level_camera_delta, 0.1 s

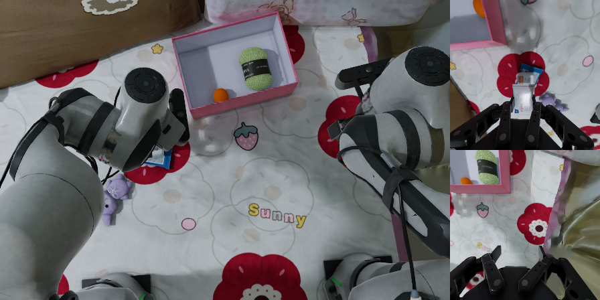R 294 912 252, 0 100 0, 97 0 25, 89. L -204 1000 260, -20 98 -1, 16 2 -99, 42. Camera 1111, 0 97 22, 100 0 0

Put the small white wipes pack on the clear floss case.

R500500500500500500501 L501521501500500500479
